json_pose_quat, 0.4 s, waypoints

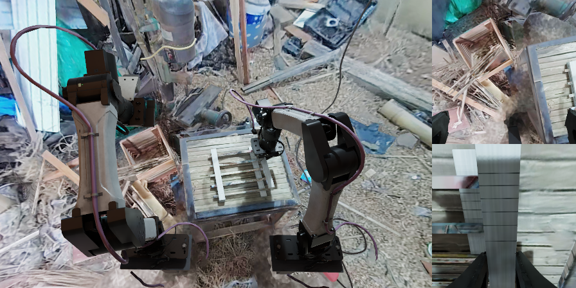R 309 -122 45, -3 2 -100, 18 -98 -2, 20. L 279 270 315, 46 -1 -89, -1 -100 0, 90. Camera -152 38 869, 53 1 -85, 1 -100 -1
{"right": {"position": [0.309, -0.122, 0.045], "rotation": [0.009, -0.996, -0.090, 0.013], "gripper": 0.020}, "left": {"position": [0.279, 0.270, 0.315], "rotation": [0.002, 0.971, -0.004, 0.238], "gripper": 0.090}}

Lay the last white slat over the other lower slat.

{"right": {"position": [0.293, -0.103, 0.045], "rotation": [0.012, -0.996, -0.086, 0.002], "gripper": 0.007}, "left": {"position": [0.279, 0.271, 0.315]}}
